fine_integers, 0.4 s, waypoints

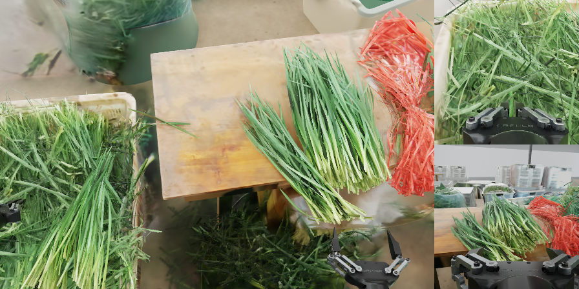R 416 -213 113, 95 15 -29, 16 -99 2, 104. L 380 607 -105, 63 13 -76, 21 -98 1, 10. Camera 125 20 913, 46 10 -88, 21 -98 0
41598,-21323,11316,-24519,-2175,-18275,10360,37959,60720,-10516,-28753,-3041,-10568,978

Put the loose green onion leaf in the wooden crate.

41598,-21323,11315,-24519,-2175,-18275,10360,42921,52035,-1337,-28073,-7080,-9149,3080
